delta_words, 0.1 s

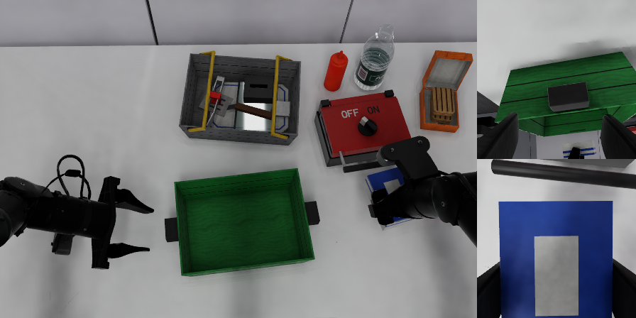R 266 812 308, -11 93 34, 96 0 28, 68. L -161 828 259, 70 71 5, 5 -12 99, 59. Camera 924, 0 90 43, 100 0 0

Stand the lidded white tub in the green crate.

R up 10 away 3 tipaway 1 cw 1 close 7 L left 7 up 9 away 1 tipaway 7 cw 6 tipleft 8 open 1
